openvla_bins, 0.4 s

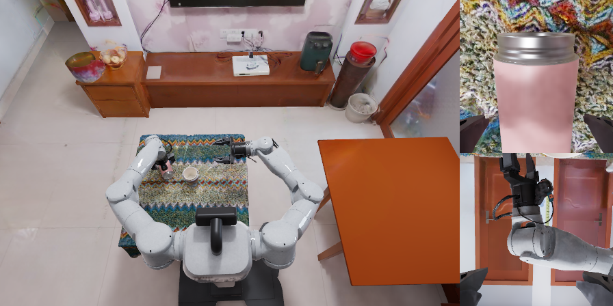R -77 -12 1248, -99 8 11, 1 86 -51, 77. L -382 72 1475, -5 40 91, -90 37 -21, 78. Camera 1362, -1 -51 -86

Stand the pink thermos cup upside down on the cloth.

128 128 128 128 128 128 255 127 132 138 128 128 128 255
